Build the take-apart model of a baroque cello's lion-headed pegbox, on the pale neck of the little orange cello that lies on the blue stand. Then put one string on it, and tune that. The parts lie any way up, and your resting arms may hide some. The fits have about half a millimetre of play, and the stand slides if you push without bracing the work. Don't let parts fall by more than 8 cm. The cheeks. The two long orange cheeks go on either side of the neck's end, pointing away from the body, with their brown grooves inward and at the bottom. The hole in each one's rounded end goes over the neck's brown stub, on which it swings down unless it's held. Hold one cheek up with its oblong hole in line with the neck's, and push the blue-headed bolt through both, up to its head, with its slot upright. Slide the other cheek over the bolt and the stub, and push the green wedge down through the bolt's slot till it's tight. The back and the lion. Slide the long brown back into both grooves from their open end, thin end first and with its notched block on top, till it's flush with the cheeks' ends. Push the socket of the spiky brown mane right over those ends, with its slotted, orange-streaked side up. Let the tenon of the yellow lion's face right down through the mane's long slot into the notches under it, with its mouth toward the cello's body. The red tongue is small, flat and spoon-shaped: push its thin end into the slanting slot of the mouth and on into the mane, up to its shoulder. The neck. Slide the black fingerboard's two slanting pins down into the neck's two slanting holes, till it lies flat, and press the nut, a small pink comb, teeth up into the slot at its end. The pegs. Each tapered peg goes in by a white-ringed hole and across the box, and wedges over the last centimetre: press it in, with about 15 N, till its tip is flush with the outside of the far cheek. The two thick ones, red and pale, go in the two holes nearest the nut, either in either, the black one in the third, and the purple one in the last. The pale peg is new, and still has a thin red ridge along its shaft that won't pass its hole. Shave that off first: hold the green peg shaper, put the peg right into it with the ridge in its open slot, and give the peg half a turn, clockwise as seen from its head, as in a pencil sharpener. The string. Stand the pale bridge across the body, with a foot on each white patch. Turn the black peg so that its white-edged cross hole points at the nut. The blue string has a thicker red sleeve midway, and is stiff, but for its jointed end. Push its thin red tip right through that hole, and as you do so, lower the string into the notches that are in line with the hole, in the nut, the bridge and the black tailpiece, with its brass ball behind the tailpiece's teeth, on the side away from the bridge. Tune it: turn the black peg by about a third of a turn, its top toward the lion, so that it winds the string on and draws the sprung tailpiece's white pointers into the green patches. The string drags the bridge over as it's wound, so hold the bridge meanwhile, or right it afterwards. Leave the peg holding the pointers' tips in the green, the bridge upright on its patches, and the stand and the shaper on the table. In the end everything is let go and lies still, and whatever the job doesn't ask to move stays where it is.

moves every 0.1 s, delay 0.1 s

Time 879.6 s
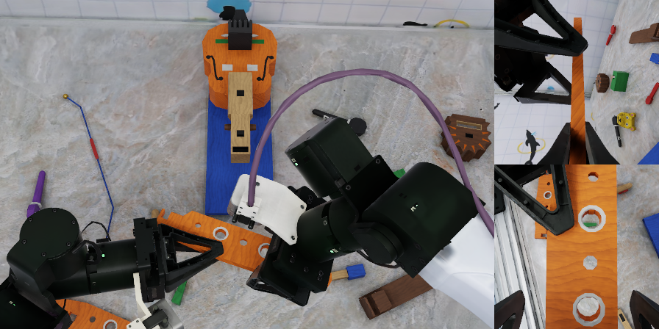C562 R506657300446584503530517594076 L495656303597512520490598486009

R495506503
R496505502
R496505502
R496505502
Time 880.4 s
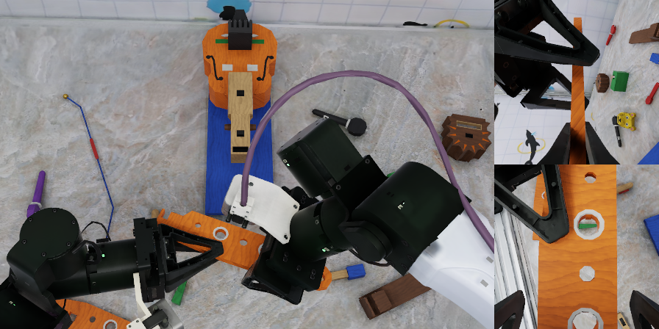C562 R505659301446584503530517594076 L495656303597512520490598486009

hold
hold
R500500500500500501460
R500500500500500501460
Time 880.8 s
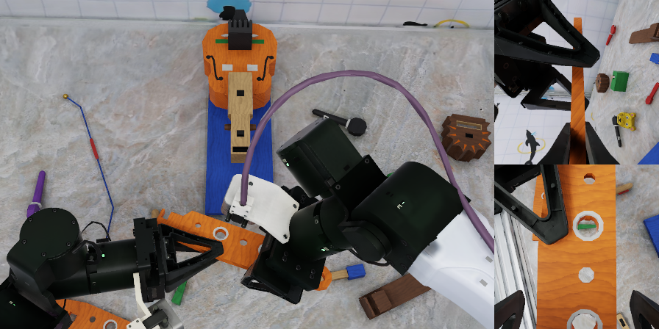C562 R505659301446584503530517594052 L495656303597513520490598486009

R500500499500500500460
R501500499500500500460
R500499499500500500460
R501500499500500500460
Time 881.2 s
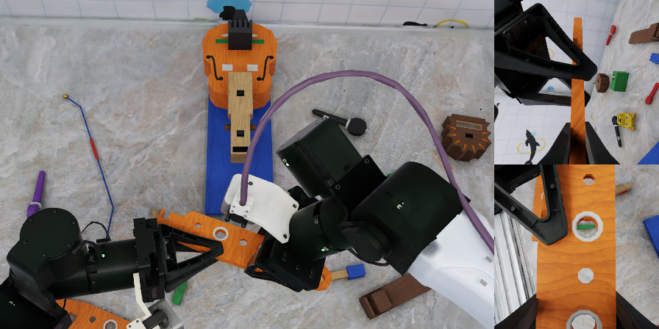C562 R505659301446584503530517594046 L495656303597513520490598486009

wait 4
L501500499500500500514
L501500498500501500511
L501500499500501500509
R499496500
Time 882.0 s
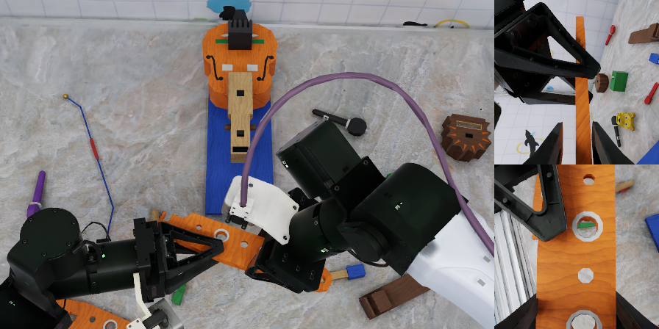C562 R505660301446584502531517594046 L495656303597513520490598485020

R499496501 L487502493498503501500
R499496500 L474505485496505502500
R499496500 L462505482493505502500
R499496500 L457506479491504502500
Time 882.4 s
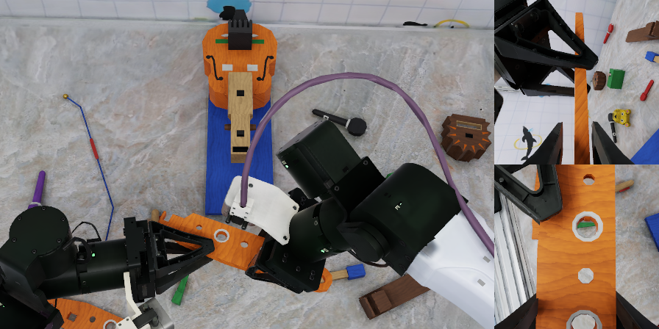C562 R505660301446584502531517594046 L487655302597514522490598482020

R498494509513497501490 L467506483478501504519
R497492517525494500490 L477505486466499505519
R496489519538490500490 L486496489458498505510
R497489519545487499490 L488486492455495504500
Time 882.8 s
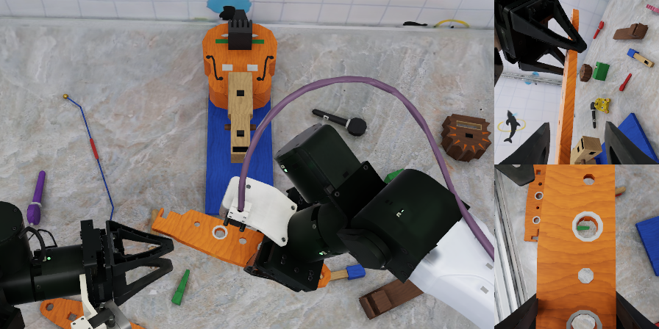C562 R504659302447583516525497597046 L479652301595524522487590458038

R497488518548485499490 L491487492452494503500
R496486520550485499490 L493491492450493503500
R496486519549486500490 L495496493449493503500
R495485517548486500490 L497495494450492504500
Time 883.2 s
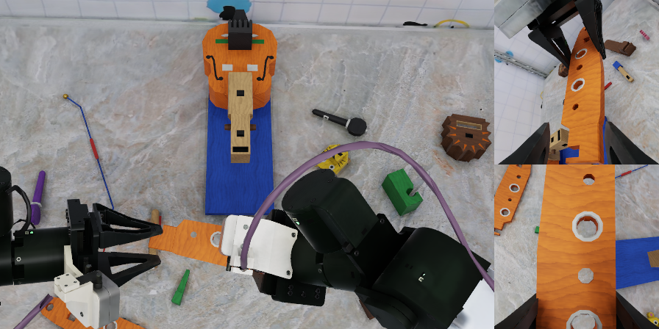C562 R505659302444575536510462592046 L478647302592534517488569428038

R495486515542488500490 L499496495450491504500
R495486513537489501490 L500495495451491504500
R496489511529492501490 L503497495451491504500
R498492508522495501490 L505498495451491504500
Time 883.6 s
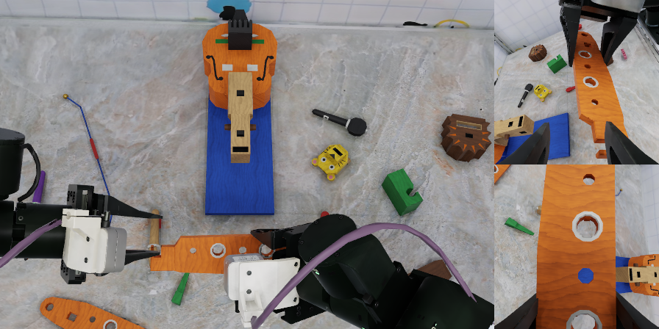C562 R505661303440562551497435576046 L478645305589544509495530405038

R498491507514497501490 L509500495451491504500
R498492505509499502490 L511500495452491503500
R498492505506500502490 L514501496452491503500
R499494505505500502490 L516502497452491503500
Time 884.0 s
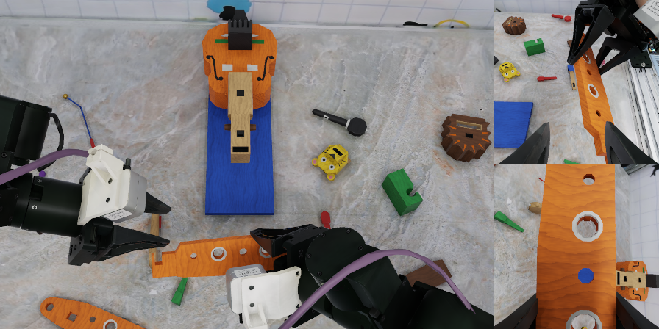C562 R505661304439559553494430571046 L481646307587550497504488401038

R499494505505500502490 L519503497454492503500
R499494504505500502490 L520503497456493502500
R499494504504500502490 L519502497463494500500
R499495504504501502490 L518500497468496499500
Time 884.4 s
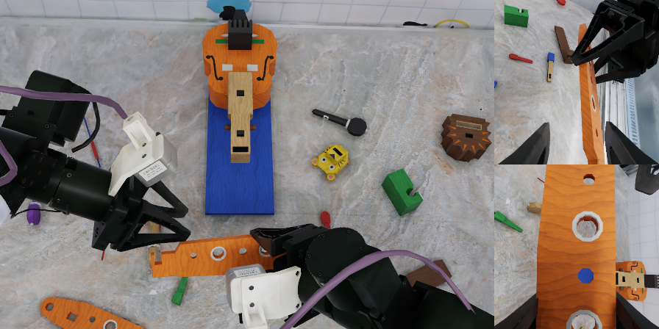C562 R505661304439558554494429570046 L486650309584552485515451414038

R499495504504501502490 L515497495477498498500
R499497503503501502490 L513495496483500497500
R499497502 L509493494489501496500
R499498501 L507491494492501495500
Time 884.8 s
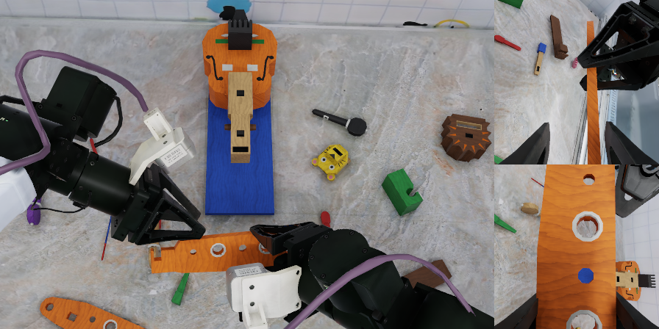C562 R505660305438555556496427568046 L489652310584551480519438424038

L505490494494502495500
L505490494495502495500
L505491494495502495500
L505491494495502495500
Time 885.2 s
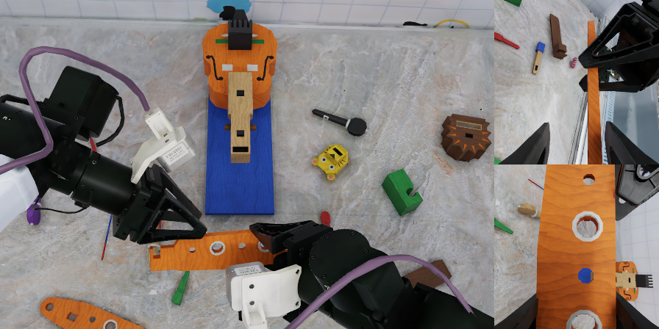C562 R505659305438555556496426568046 L489651310584550479519436425038

L505492495496502495500
L503494496497502497500
L502497498
hold
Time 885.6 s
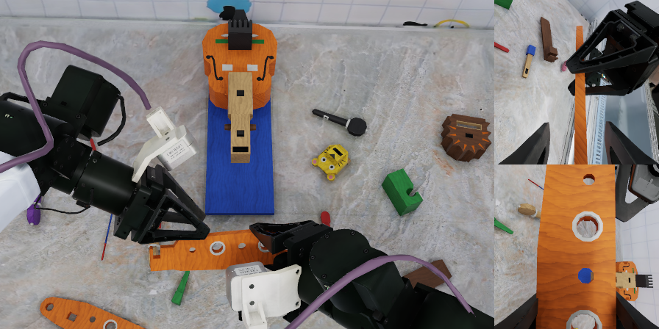C562 R505659305438555556496426568046 L490649309585546476516433427038

hold
hold
hold
hold
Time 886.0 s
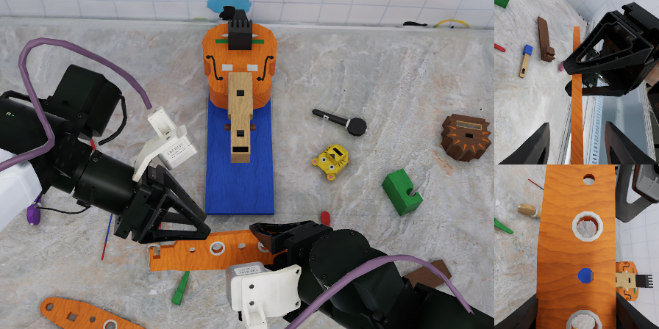C562 R505659305438555556496426568046 L490649308586546475515433428038

L510505502503499500500
L521509504504498499500
L525513501503498499500
L522513500503497500500
L515509500504497500500
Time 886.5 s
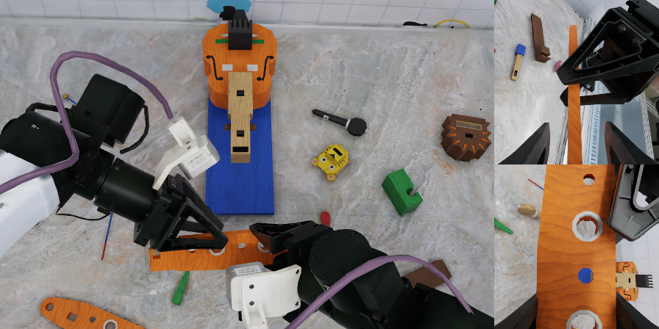C562 R505659305438555556496426568046 L497653306585545472513431429038

L511506499504498501500
L505503500505497500500
L501501502506497500500
L498500503506497501500
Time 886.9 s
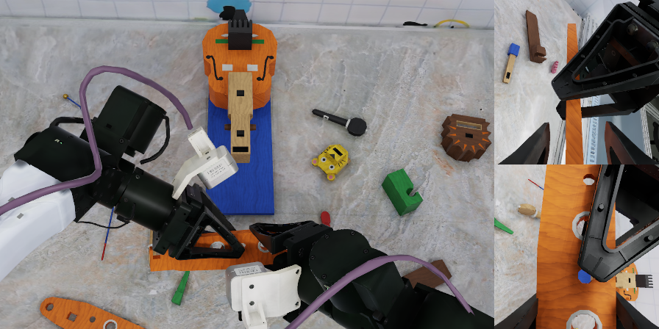C562 R505659305438555556496426568046 L500656304585544471513430430038

L498498504506497501500
L498498504506497501500
L498497504506497500500
L498498503505498500500
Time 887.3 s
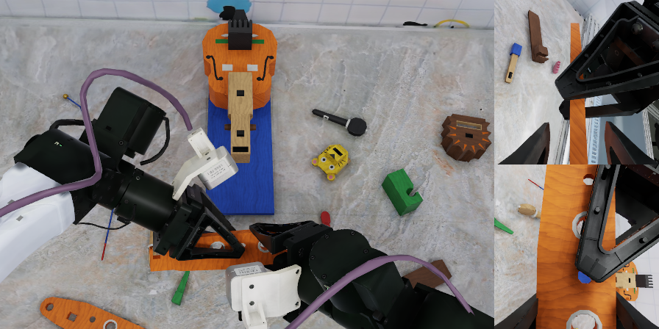C562 R505659305438555556496426568046 L500655305585545473514431429038

L498499502503498500500
L499502502
L499503501
hold
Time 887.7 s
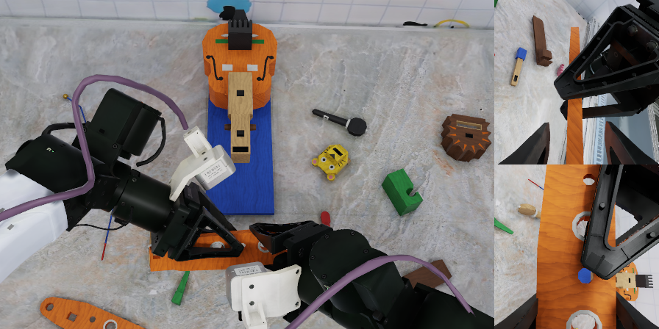C562 R505659305438555556496426568046 L500655305585546475515433427038

hold
hold
hold
L500499499500501500462
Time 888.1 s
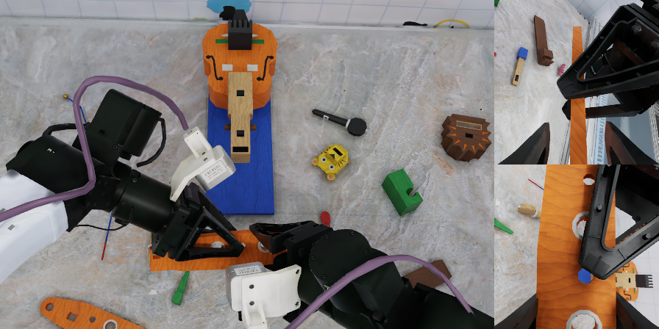C562 R505659305438555556496426568046 L500655305585546476515434427038

L500499499500501500462
L500499499500500500484
L500499500500501500492
L500499500500501500492
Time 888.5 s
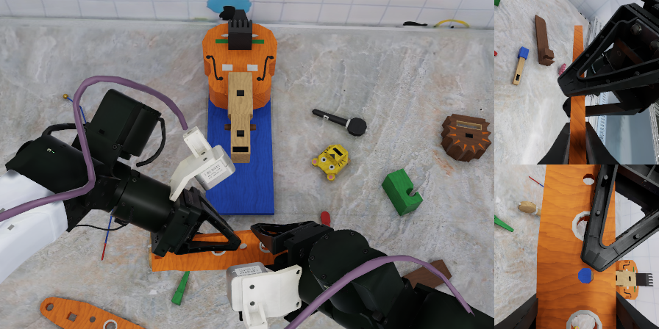C562 R505660305439555557496426567046 L500655305585547476516434427009

L500499500500501500492
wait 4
L501498501
hold
hold
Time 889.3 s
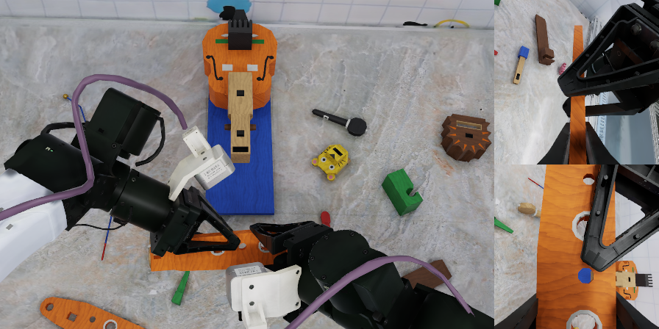C562 R505659305438555557496426567046 L500655305585547476516434427009

hold
hold
hold
hold
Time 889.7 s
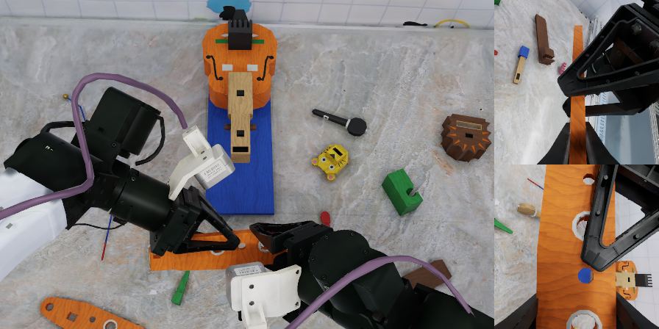C562 R505659305438555557497426568046 L500655305585547475516433427009

hold
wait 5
R501500501500500499514
R501500502500500499511
R501500501500500499510
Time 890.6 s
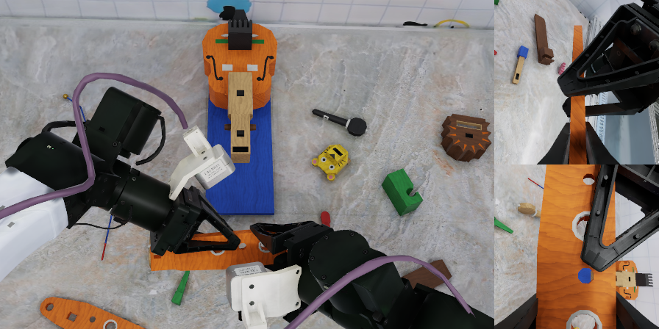C562 R505659305438555556497426568057 L500655305585546475514434426009

hold
R509498491499499498500
R517497481497498496500
R525498475494494495500 L485505500497495506492
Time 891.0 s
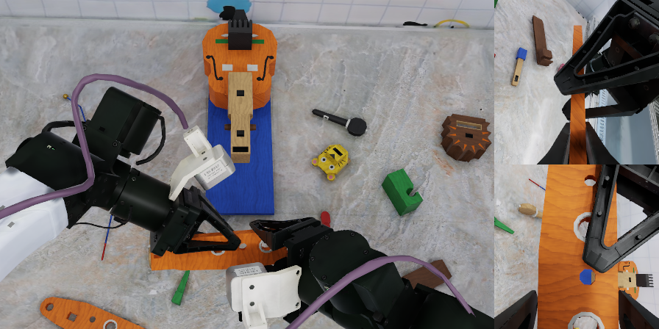C562 R506659304438555556496427568057 L500655305585546475514434426009

R529502474491492494500 L470509499496491511492
R535522484483489492500 L457510499496488514492
R542541494476487488500 L448508500497486516492
R549553503472487486500 L453505497499488514492
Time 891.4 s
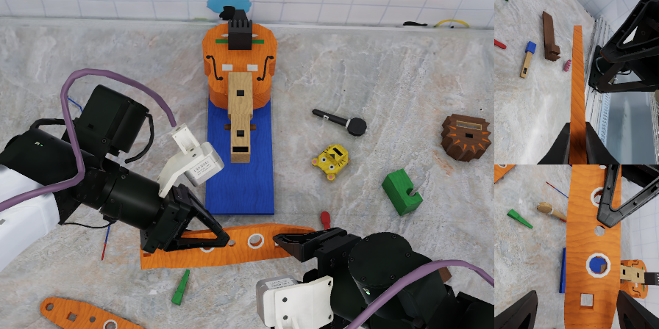C562 R517660302437562547492435576057 L493656308584551481524434428009

R549558502470486486500 L461505493499491512492
R549558500469485487500 L474505492499494509492
R549555500470486488500 L482505493499496506492
R547551499470487489481 L487504493499497505492
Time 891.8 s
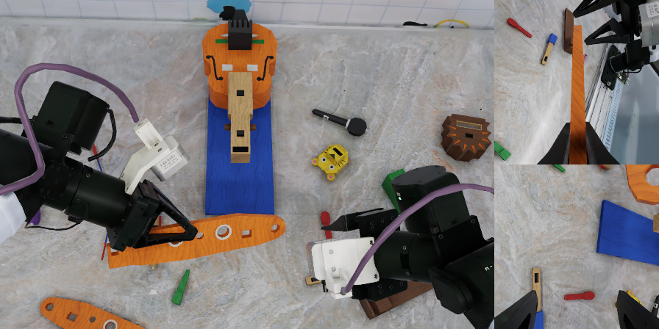C562 R535678310447581524484462591057 L486655309582556487532436430009

R546548499470488490481 L488504493499497505492
R539540497473490492490 L488504493498497505492
R534534494475492494500 L488504493498497505492
R524524490479494496500 L488504493498498504492
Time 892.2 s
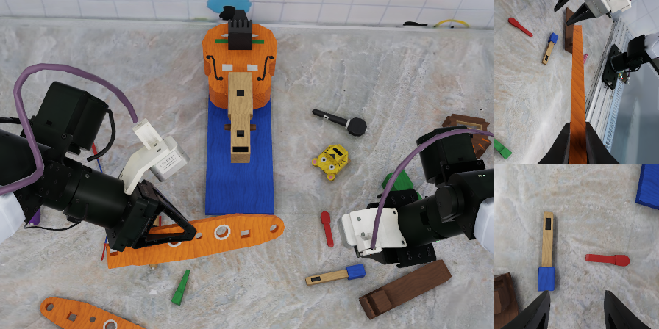C562 R548692317454589503478486597039 L486655308582556486532436430009

R518518490482496497500 L489504493499497504492
R512511485486496498500 L490503494499498504492
R508506482488497498500 L494503495499499503492
R506503479489497499500 L497502498
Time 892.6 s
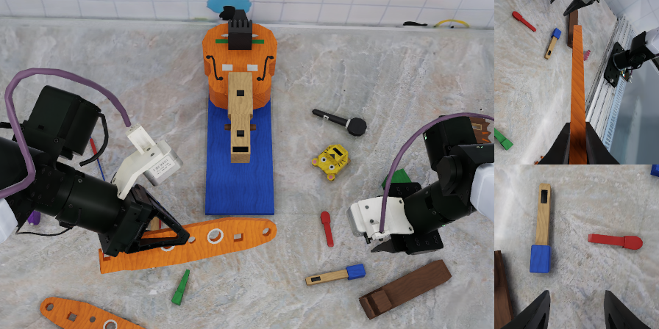C562 R552696320455589496477492597039 L483656307580558488535437431009

R505503479489497499500 L499502500
R505503479489498499500
R505503480489498499500
R505503481490499499500
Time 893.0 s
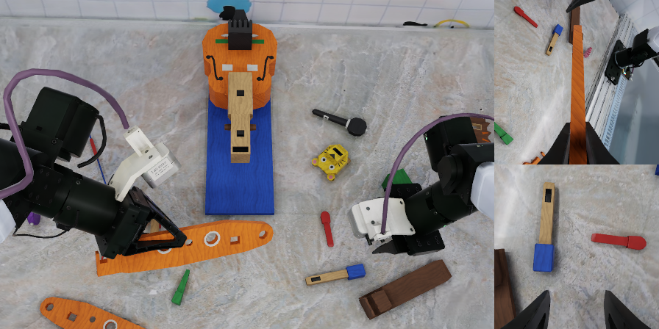C562 R552696318455589493475495597039 L483656307580559488536437431009

R503501483492499499500
R502500486493499499500
R501500490495499499500
R501500494497500499500
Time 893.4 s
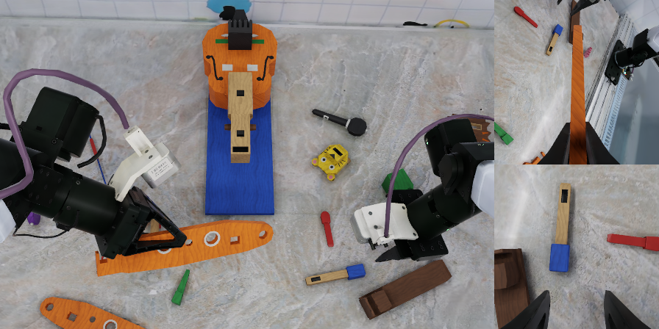C562 R553696315455588487474501597039 L483656307580559488536437431009

R501500497
hold
hold
hold
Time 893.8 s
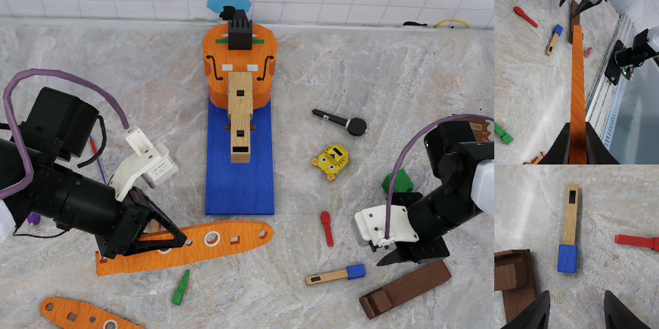C562 R553696314456589487474502597039 L483656307580559488536437431009

hold
R496508499502505500500
R492516497504510500500
R487524495504509500500
R484524499505505501500
R484519506507502501500
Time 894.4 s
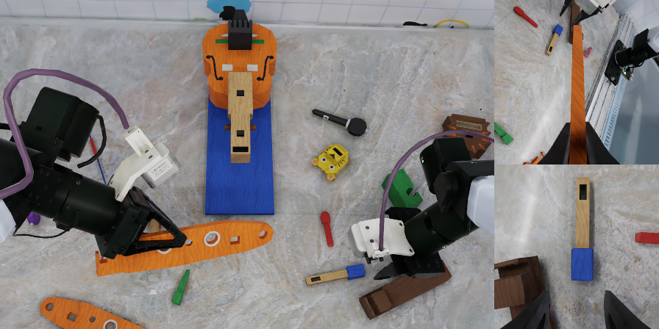C562 R551703310456589487480504598039 L483656307580559488536437431009

R487516506506501501500
R489515503504501501500
R490514500502501501500
R492512500
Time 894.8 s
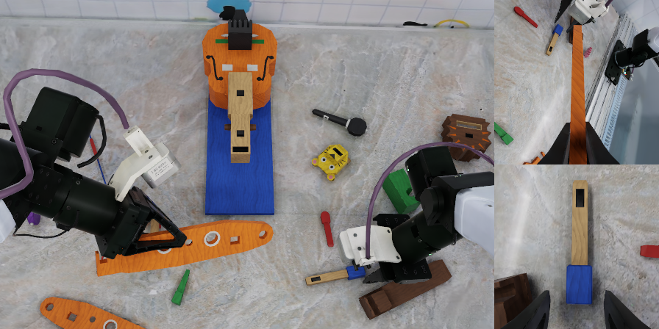C562 R549706310456589489480502598039 L483656307580559488536437431009

R494510501
R495507502
R495507501
R496506500
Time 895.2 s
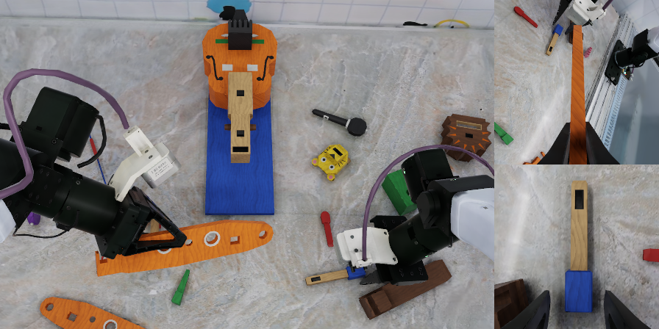C562 R548707310456589489481502598039 L483656307580559488536437431009

R496506500
R496505500
R497503501
R498501501
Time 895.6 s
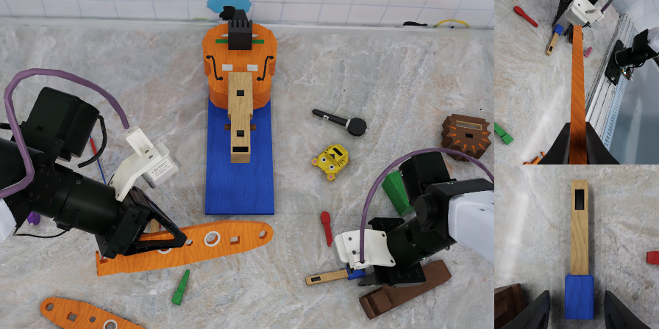C562 R548708310456589490481502598039 L483656307580559487536437431009

hold
hold
hold
hold
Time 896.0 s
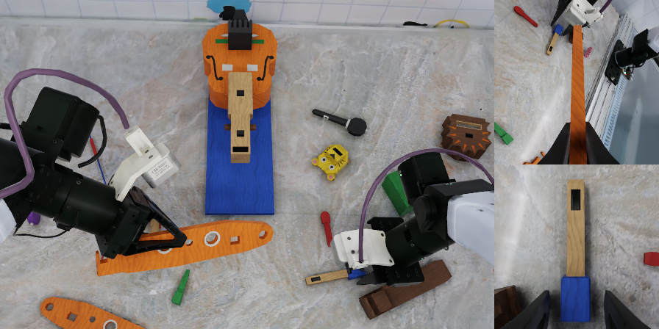C562 R548709311456589491481501598039 L483656307580559487536437431009

hold
R499500499499500501461
R499500499499500501461
R499499499499500501483
R499499499500500500482
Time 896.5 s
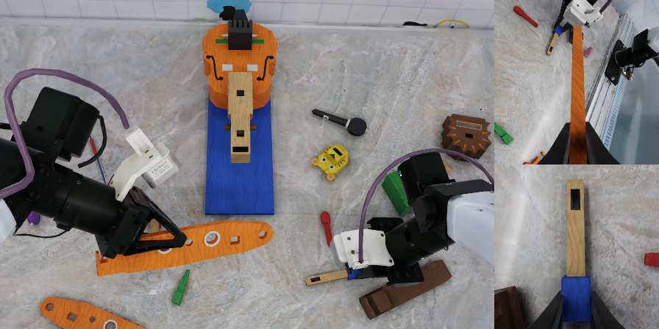C562 R548709311456589490481501598018 L483656307580559487536437431009

R500499499500500500482
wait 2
R500486494497500500490
R501472489495500500490
R500464495498500500490
R498457506503500501490
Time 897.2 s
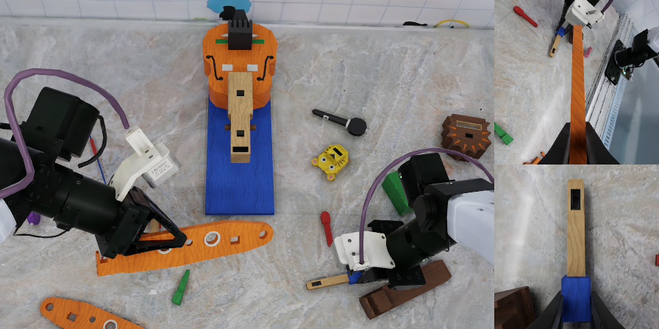C562 R548706308456589486481506598018 L483656307580559487536437431009

R498465508505500501490
R499477504
R500486499
R500488500
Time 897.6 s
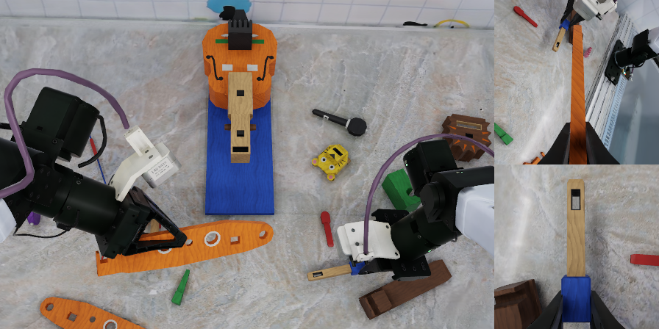C562 R547700310455589489481503598018 L483656307580559487536437431009

R500488502
R499488503
R499488503
R499491503
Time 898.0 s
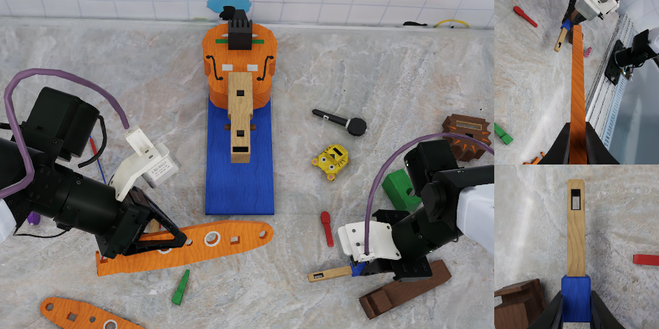C562 R547699310455589489481502598018 L483656307580559487536437431009

R500496501
hold
hold
hold
